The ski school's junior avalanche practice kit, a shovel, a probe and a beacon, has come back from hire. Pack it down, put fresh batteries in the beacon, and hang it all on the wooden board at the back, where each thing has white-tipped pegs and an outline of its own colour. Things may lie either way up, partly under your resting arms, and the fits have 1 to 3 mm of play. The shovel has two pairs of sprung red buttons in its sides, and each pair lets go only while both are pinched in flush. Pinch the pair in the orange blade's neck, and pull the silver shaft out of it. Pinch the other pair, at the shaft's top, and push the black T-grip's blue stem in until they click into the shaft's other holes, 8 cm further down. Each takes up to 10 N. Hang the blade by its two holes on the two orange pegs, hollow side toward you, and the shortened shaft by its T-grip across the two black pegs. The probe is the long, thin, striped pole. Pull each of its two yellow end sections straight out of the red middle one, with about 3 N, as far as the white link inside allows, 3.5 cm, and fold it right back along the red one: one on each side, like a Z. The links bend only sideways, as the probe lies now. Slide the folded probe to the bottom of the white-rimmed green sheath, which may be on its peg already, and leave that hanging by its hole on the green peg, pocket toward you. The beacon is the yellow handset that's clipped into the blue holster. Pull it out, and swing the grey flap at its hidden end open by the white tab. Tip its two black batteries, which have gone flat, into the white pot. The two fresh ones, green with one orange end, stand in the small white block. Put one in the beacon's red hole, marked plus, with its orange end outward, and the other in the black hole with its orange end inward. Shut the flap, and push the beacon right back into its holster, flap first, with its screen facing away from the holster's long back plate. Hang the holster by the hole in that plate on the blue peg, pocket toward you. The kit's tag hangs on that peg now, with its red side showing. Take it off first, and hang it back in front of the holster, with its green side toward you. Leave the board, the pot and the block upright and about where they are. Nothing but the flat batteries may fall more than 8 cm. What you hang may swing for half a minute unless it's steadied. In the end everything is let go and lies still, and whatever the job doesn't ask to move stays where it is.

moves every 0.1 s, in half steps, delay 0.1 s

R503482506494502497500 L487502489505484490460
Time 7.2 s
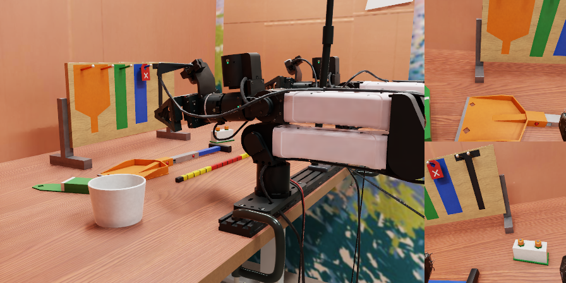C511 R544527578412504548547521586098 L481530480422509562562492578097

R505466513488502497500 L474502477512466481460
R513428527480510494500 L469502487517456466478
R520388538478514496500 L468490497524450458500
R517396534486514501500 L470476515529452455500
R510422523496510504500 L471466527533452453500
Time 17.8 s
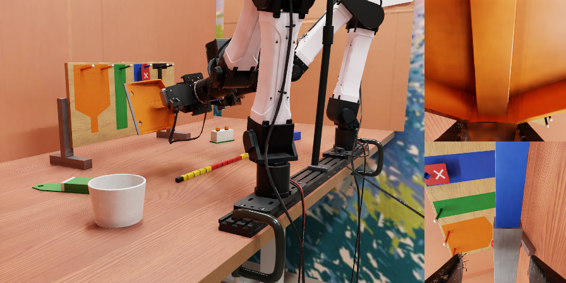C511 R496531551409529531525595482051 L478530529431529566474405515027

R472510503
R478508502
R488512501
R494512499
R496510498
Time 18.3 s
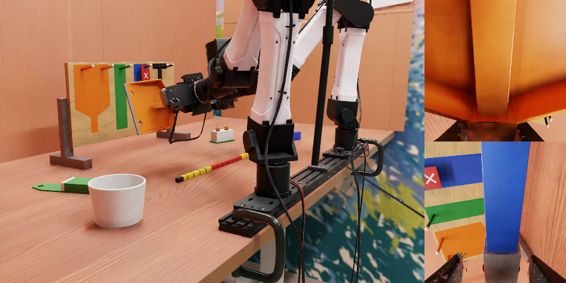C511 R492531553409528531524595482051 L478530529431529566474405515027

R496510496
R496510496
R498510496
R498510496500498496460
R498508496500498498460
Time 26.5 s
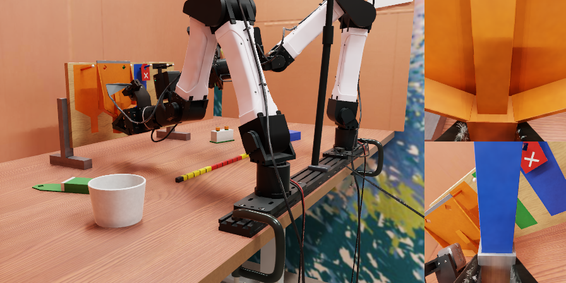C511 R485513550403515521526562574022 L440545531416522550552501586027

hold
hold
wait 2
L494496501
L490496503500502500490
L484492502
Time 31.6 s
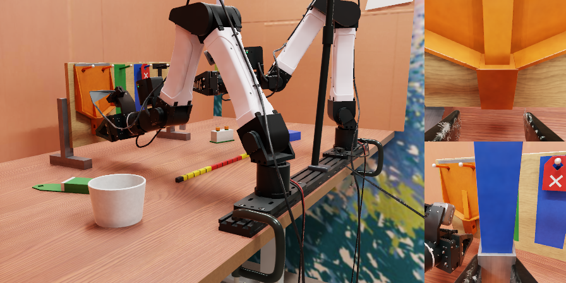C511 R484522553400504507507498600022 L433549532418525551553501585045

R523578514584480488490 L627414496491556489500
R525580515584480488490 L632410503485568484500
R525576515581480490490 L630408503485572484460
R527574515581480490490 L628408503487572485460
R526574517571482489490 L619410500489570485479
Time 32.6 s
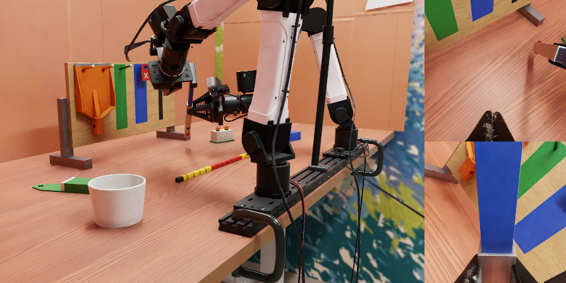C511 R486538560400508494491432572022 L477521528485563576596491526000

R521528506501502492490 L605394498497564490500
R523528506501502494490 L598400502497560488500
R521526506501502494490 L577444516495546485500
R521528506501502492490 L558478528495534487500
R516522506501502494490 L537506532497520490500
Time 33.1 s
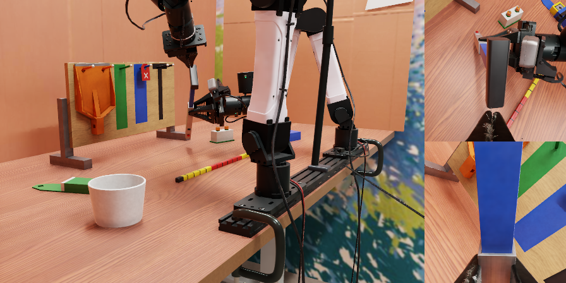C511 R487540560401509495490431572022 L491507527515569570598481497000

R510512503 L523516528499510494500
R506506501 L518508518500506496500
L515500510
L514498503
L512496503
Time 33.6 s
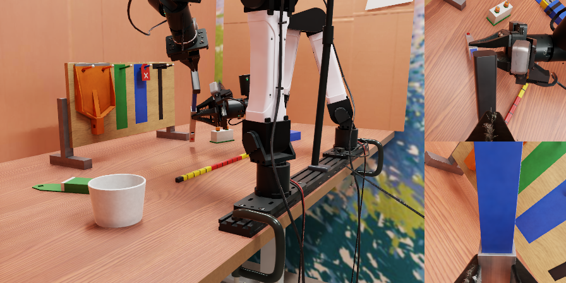C511 R489542561401511495489431572022 L493509531519570568598480494000

L512496501
L512496501
L512496501
L510496501
L508496501
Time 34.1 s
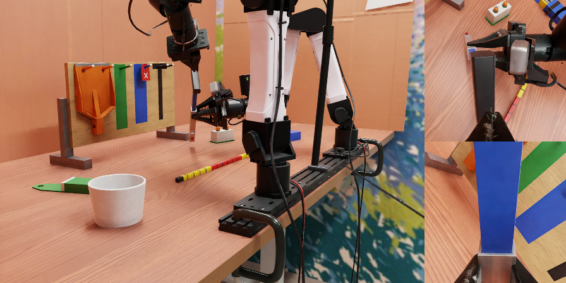C511 R489542561401511495489431572022 L494509531520570568598479493000

L504496498
L504498498
hold
hold
hold
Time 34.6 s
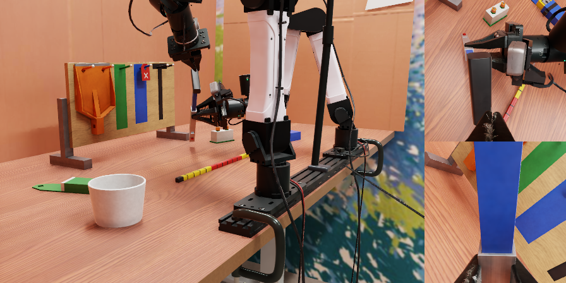C511 R489542561401511495489431572022 L494509531521570569597478493000

L500502502502500498500
L500506504
L499516510502498496500
L497530512501498494500
L499536508497498494500
L501536506495500493500
L500532504495500493500
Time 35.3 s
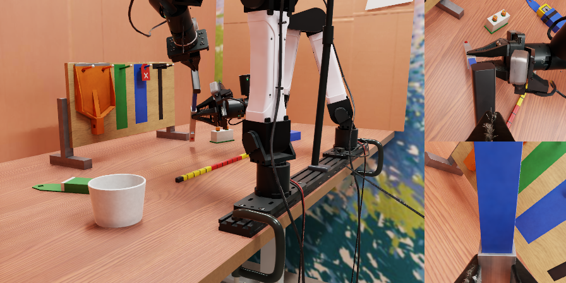C511 R489542561401511495489431572022 L493509534520567572597479493000

L500532502495500493500
L500536502492500495500
L497540506492498495500
R498498496500498500490 L497546512492498495500
R499494490500496500490 L496554516490498495500
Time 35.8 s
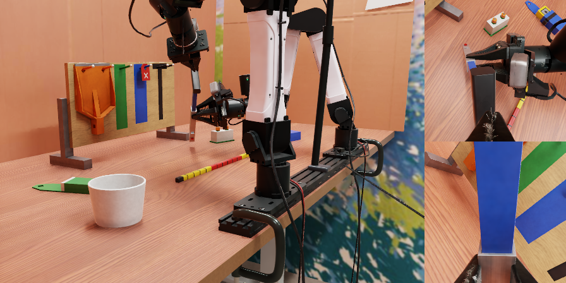C511 R489542561401511495489431572022 L493509535520565573597479492000

R498486484500494502490 L495558514488498495500
R496476478500494504490 L493560511486498495500
R498468476499496506490 L491562513488496497500
R499456474501496508490 L492562517488496497500
R498446462501494510490 L492568519488496497500
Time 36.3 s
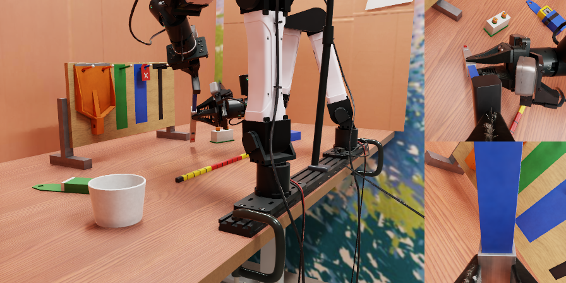C511 R489542561401513497489432573022 L493513539521565573597478492000

R495436447503490512490 L494578521486496497500
R493422431502482516490 L496586522482496496500
R493420427502478518490 L496588518480496496500
R494430441502480516490 L493578509482496498500
R493432445502480518490 L491574505482496498500
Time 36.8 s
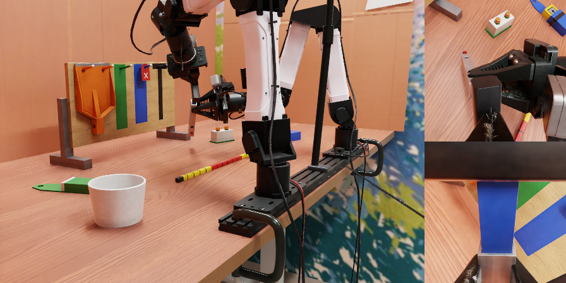C511 R489535554401509492488431571022 L493520544522566572597477492000

R493444465501488514490 L492562499484496498500
R492446477503492514490 L494556499486498499500
R495464493501500508490 L494542497490498497500
R499482510502508504490 L495528493494498497500
R501490514500508502490 L495522491494498499500
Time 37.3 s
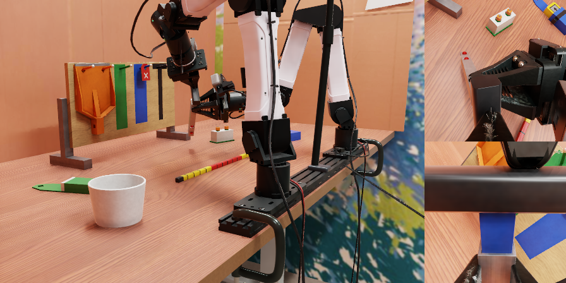C511 R489536554401510492487431572022 L493521544522567571597477492000

R502498516500508498490 L495516491
R501498512500506498490 L497516492
R501496508 L497516494
R501492508 L497516494
R501492508 L497516494
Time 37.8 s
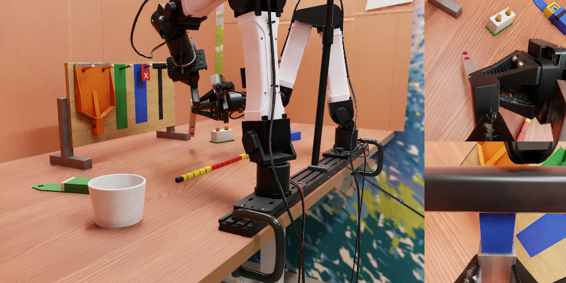C511 R489536554401511493487432572022 L493521544522567571597477492000

R501492508 L497516494
R501492508 L497516494
R501490508 L496514496
R501490506 L498514496
R500494504 L496512498
L496512498
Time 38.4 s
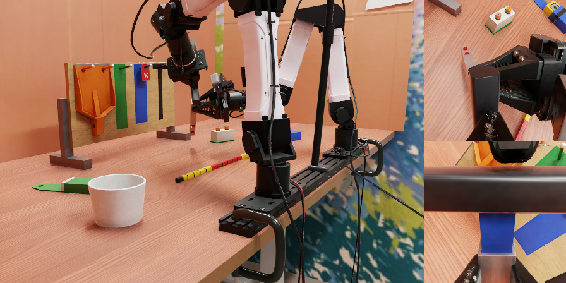C511 R489535555401511495489431572022 L493521544522567571597476492000

L498512498
L498510498
L498510498
L500506500
hold
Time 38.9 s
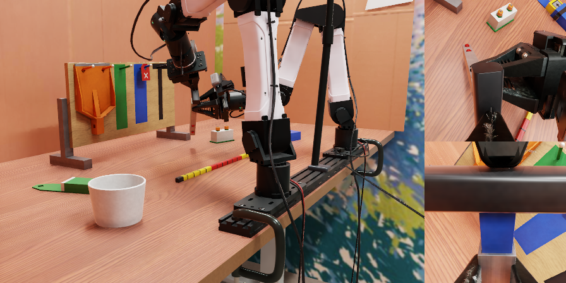C511 R489535555401511495489431572022 L493523544522568570597476493000

hold
hold
L499490488500500502500
L498480476500500504500
R498494518486512503490 L486464460500494516500
R496490536469524505490 L471444451501488528500
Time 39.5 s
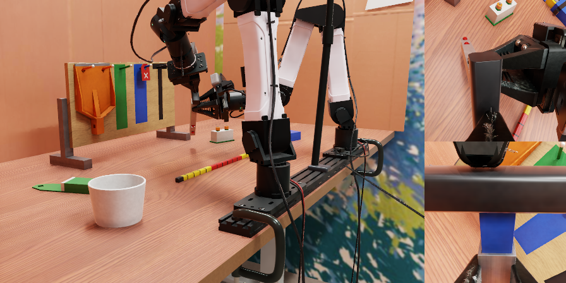C511 R489535555401511496489432573022 L493524541522571567597476494000

R492478560453540509490 L470438461505488533500
R488466577442550514490 L474444479509490533500
R484456583438554520490 L485462492508494521500
R480444584437554524490 L496472498507498511500
R480436582439554528490 L502472498507500507500
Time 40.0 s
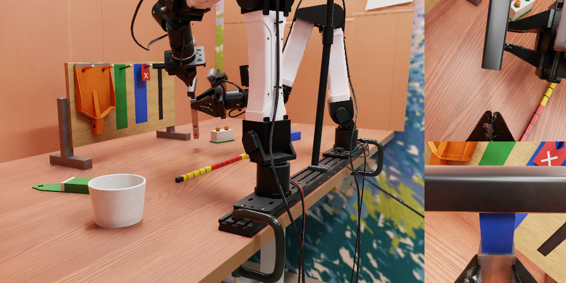C511 R488534567403511520514458589022 L489519536509573567599488499000

R480434580439552528490 L502470500509500507500
R480430578441552528490 L504470500509500507500
R480428576445550531490 L504470500509500507500
R473426570455540528490 L502468500509500507500
R468430563463532525490 L502466500509500507500
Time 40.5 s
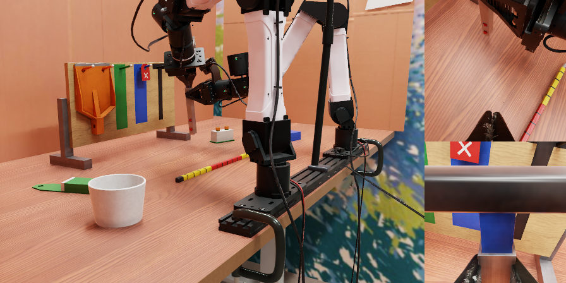C511 R484527580412515546545491589022 L489519536509573568599489499000

R458438556480518518490 L502470500508500505500
R449446551493506513490 L502480500
R453466544499502508490 L500490502
R461492532 L500494502
R471504513 L498494502
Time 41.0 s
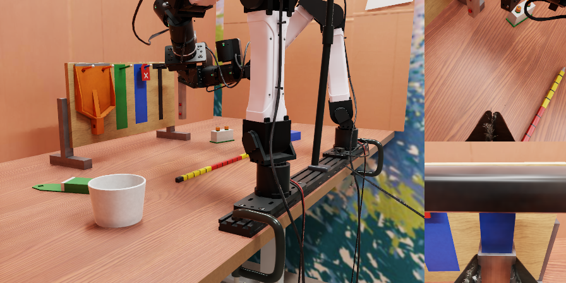C511 R478518591416512553554500584022 L489516536507571570600491499000

R476500504 L498494502
R480496500 L500494502
R480496500 L500496502
R480496500 L500494502
R480496500 L500494502
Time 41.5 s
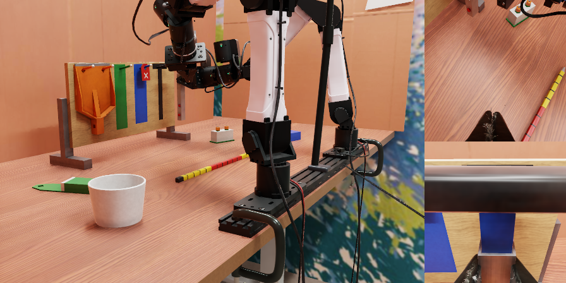C511 R477519592416513553553500585022 L489516536507571570600491499000

R486498499 L500496502
R492502499 L498496502
R496502500 L498496502
L498496502
L500496502
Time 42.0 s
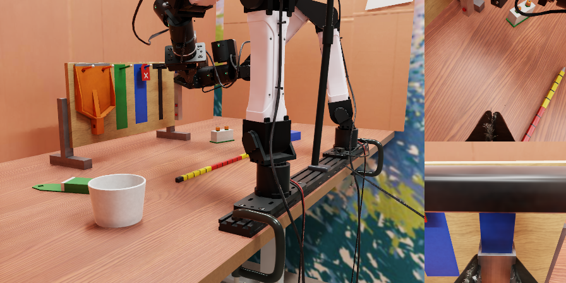C511 R476519592415513551552501586022 L489516536507571570600491499000

hold
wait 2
R495496506
R491494509
R488490515
R490490517
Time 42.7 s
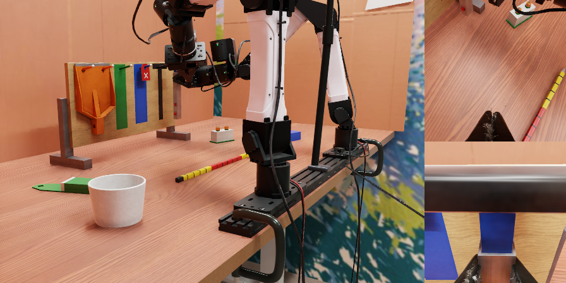C511 R474517593415512552552501585022 L489516536507571570600491499000

R493494511
R495496506
R498500500
hold
hold
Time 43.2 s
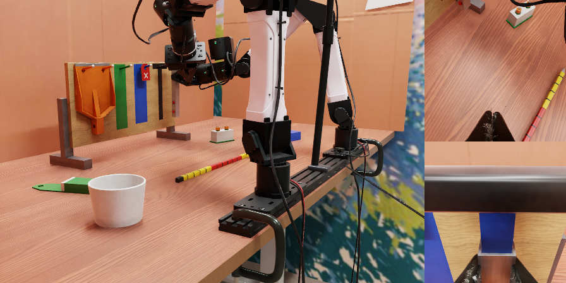C511 R473516595415512552552501585022 L489516536507571570600492499000

hold
R498502502
R495502506
R491504509
R489502509
R489502507
R487502507
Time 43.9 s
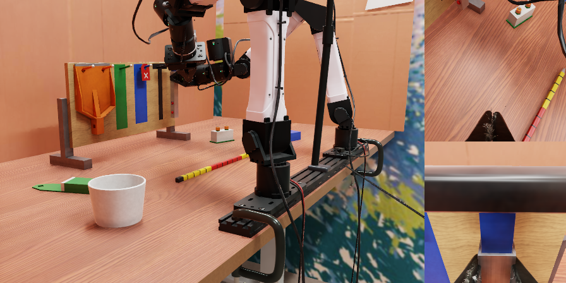C511 R472517596415513552552501585022 L489516536507571570600491499000

R487502507502500498490
R489502507
R489500507
R487500509504500498490
R487500509
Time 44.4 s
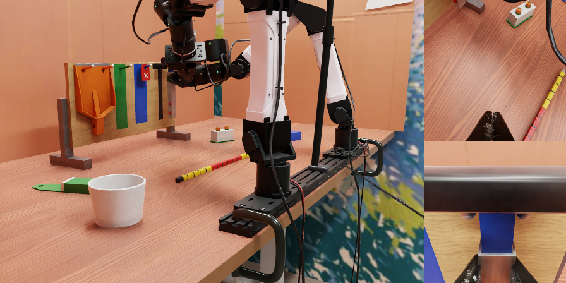C511 R469518598415513552552500585022 L489516536507571570600491499000

R487504509
R487504507
R489502507
R496504504498502496490
R500504502495502491490
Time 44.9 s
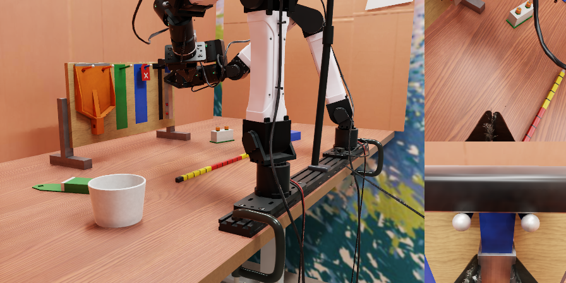C511 R467519600416514552552499585022 L489516536507571570600491499000

R502504498495500489490
R504502496495500491490
R507500495497500494490
R509500495
R511498495
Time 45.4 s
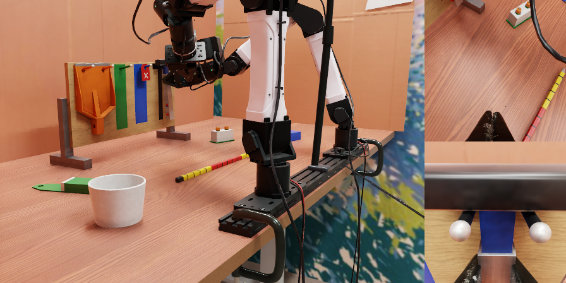C511 R466519600417519552552497585022 L489516536507571570600491499000

R511498495
R511498495
R509500495
R507500495
R506500497
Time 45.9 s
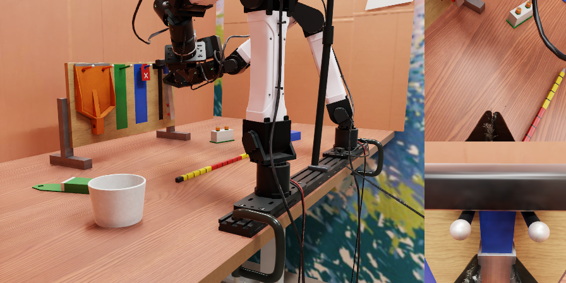C511 R466519600417520552552497585022 L489516536507571570600491499000

R506500497
R504502496
R502502498
hold
hold
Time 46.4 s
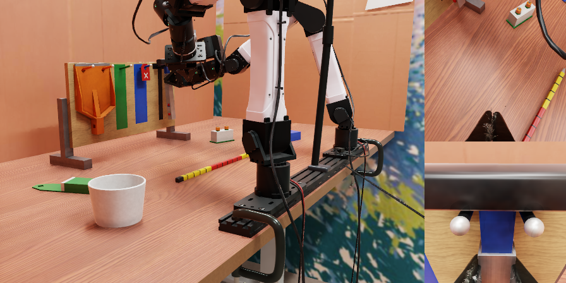C511 R467519600417520552552497585022 L489516536507571570600491499000

R500502498500500500520
R500502498500500500520
R500502500500500500516
hold
hold
hold
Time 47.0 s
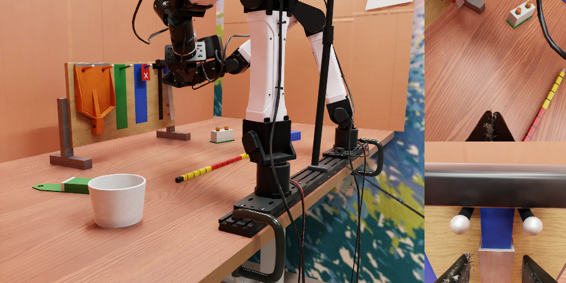C511 R467519599417520552552497585040 L489516536507571570600491499000

hold
R500502500
R513500493
R524498484500502500500
R545490472
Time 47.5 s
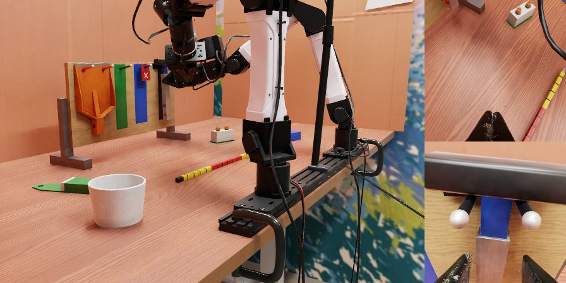C511 R469520599417521552552497585040 L489516536507571570600491499000

R558478466
R578482462498504502540
R592490465496506500540
R608516483492508495529
R615538497489510491512
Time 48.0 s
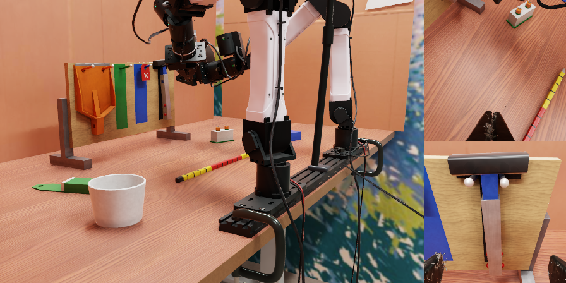C511 R487517592417521552553499585086 L489516536507571570600491499000

R620552508489510487506
R621556514489512487500
R621554512489508487500
R618552508489506489500
R616552503489504489500
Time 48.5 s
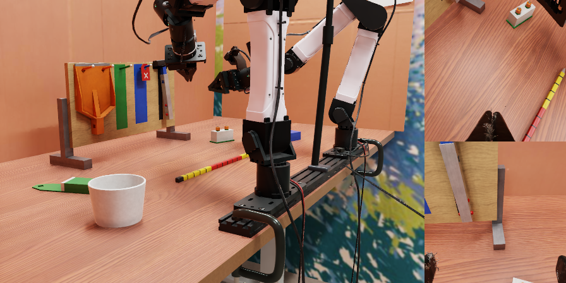C511 R514527593424531557560500580091 L489516536507571570600491499000

R613554499487500487500
R611554497489498487500
R605550494491494487500
R601552492493490485500
R599554490493488485500
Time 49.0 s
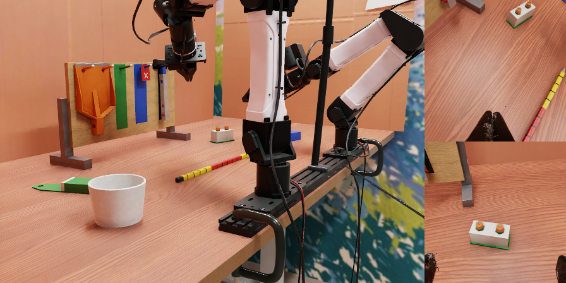C511 R541536595431541559566502576092 L489516536507571570600491499000

R592548489495486485500
R583540490497484488500
R573532491501482488500
R569532491503482488500
R565528492507482489500
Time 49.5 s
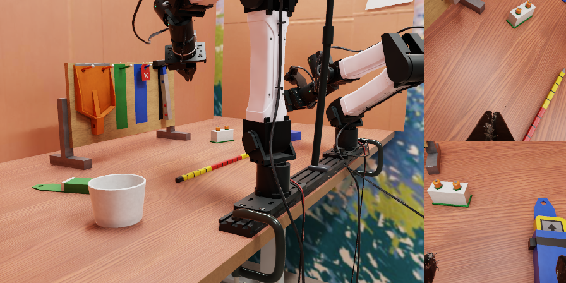C511 R565544598438549562571499571092 L489516536507571570600491499000

R567526497509484487500
R572534501501492490500
R580542506491502491500
R553540517488506497500
R527532531490508499500
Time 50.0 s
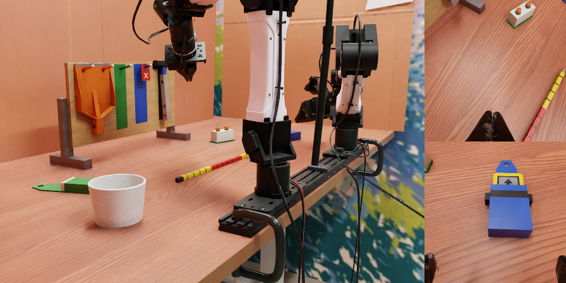C511 R584554600448557564577499563092 L489516536507571570600491499000

R499520530498500502500
R484526519494498503500
R484524502492496503500
R490522495490500503500
R497516494492500501500
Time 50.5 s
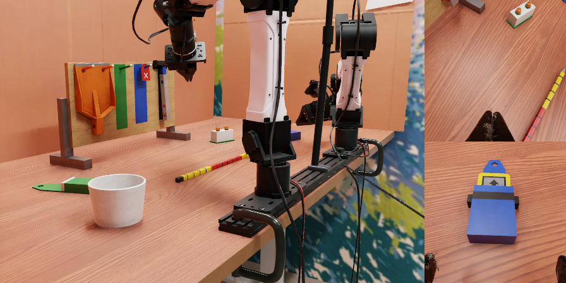C511 R584555605448555566577497564092 L489516536507571570600491499000

R497514494492500501500
R494512495492500501500
R494512495492498501500
R496510496494500501500
R498506498
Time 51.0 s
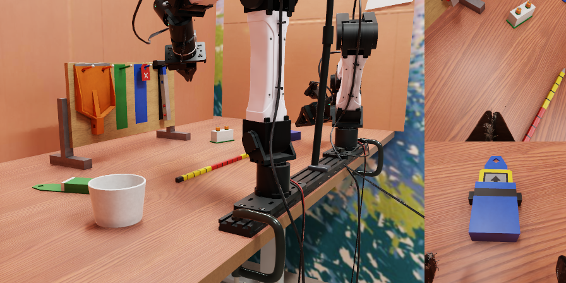C511 R583557605448556564577499564092 L489516536507571570600491499000

hold
hold
R499510506496504502500
R501518512494510501500
R492532523494510501500
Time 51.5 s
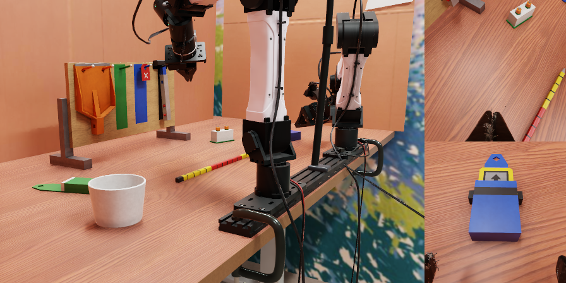C511 R583558606448556564577499563092 L489516536507571570600492499000

R483540530494510501500
R477546528492508501500
R478546524492506501500
R482538522494506499500
R482532522494504499500
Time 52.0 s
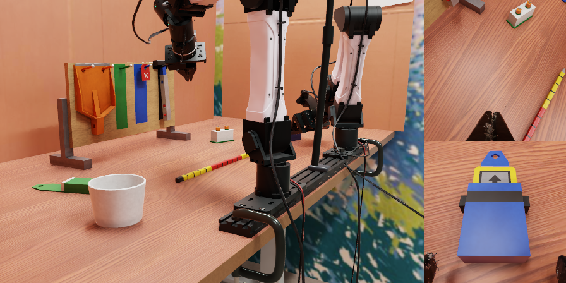C511 R577565612448557564577500563092 L489516536507571570600492499000

R484526521
R485520525498502500500
R489510527
R489502527504500500500
R494496523
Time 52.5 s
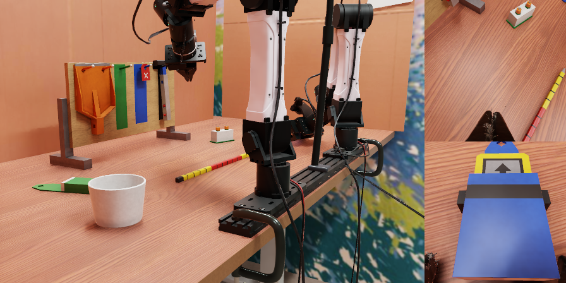C511 R573571614448558562577501564092 L489516536507571570600492499000

R496496520
R498494516
R501494514
R501494514
R501494514
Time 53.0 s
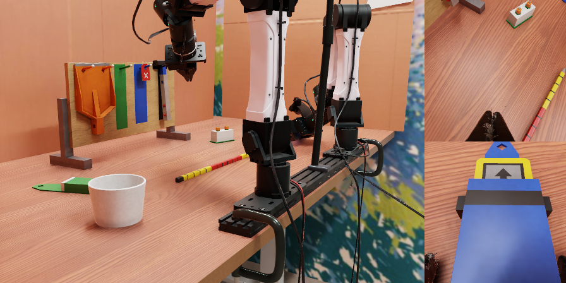C511 R573571615447558562577501564092 L489516536507571570600492499000

R501494514502500500460
R501496510502500498460
R499496508502500498460
R499496506502500500460
R500496504502500500460
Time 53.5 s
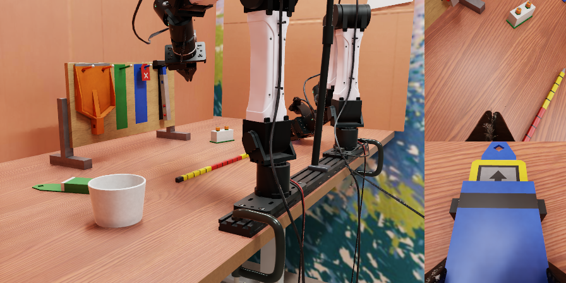C511 R573570616448558563577501564059 L489516536507571570600492499000

R500496504502500500460
R500496502
R500496502
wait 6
R500484502 L492506497497482492540
R500472502 L484514494492462483540
R494440499504496500490 L481524492486442475540
R486414499508490501490 L481536488483428468539
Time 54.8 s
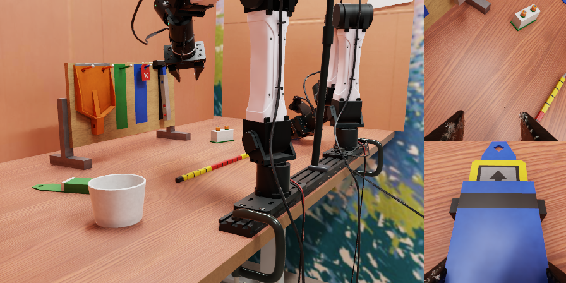C511 R573569614449561560578503563059 L487516537502572570598486511049

R455402484514474503490 L483542486483422466530
R427402469518458504490 L486550483481420466510
R399422440514440505490 L486552481481420466500
R389434423511432507490 L486554481481422466500
R384442414511428507490 L488560479479422464500
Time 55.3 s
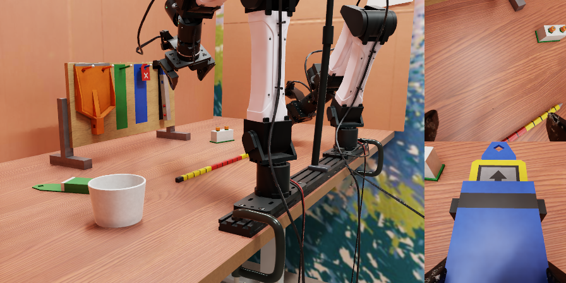C511 R561556605436561547560502580059 L486519537488577563580470552078

R382446408509426507490 L488566481477422464500
R383452404509426509490 L487566487477422464500
R385458402507424509490 L485558490479424466500
R389470399505424509490 L484546494483424468500
R392480395503422508490 L484544496485424470500
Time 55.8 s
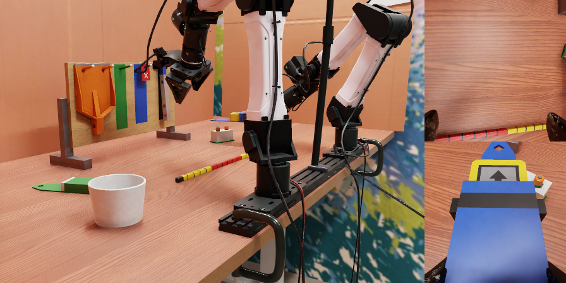C511 R538550586420559513516500599059 L487528535484587546541464583078

R396490391503422508490 L488546497483426470500
R396492391503420510490 L488548495481426468500
R398498389503420512490 L489548493481426468500
R400504390503418512490 L486548495481424470500
R402514390501420512490 L488548495481426470500
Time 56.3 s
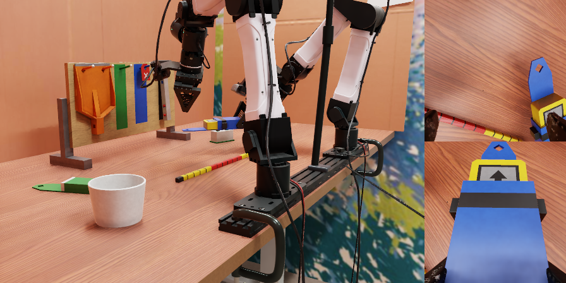C511 R517553565425560472466500594059 L486534535488595530494469595078

R404520392501422514490 L490550495481426470500
R421536408499434512490 L493550493481428468500
R435546423495446510490 L497550494481428466500
R463552452493466505490 L497550494479430466500
R483552472493482505490 L495550491479432466500
